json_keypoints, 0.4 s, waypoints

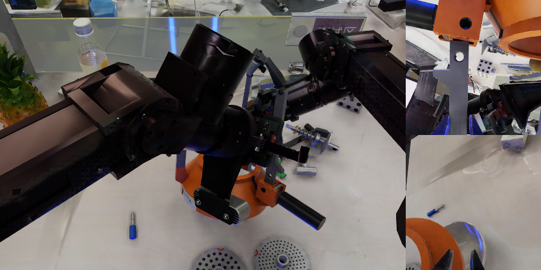R 479 -92 156, 1 85 -53, 86 -28 -42, 14. L 366 -124 243, 38 -65 -66, 64 70 -32, 14. Camera 71 -26 604, 65 -1 -76, -1 -100 0
{"right": {"points": [478.1, -193.0, 220.0, 464.3, -86.9, 163.1, 493.8, -96.3, 148.7]}, "left": {"points": [321.0, -45.9, 322.9, 376.9, -111.8, 238.0, 355.5, -135.4, 248.8]}}

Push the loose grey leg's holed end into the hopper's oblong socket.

{"right": {"points": [478.3, -193.4, 219.4, 470.7, -89.2, 159.5, 488.0, -94.7, 151.0]}, "left": {"points": [327.0, -45.8, 318.6, 377.9, -116.3, 235.2, 365.1, -130.2, 241.6]}}
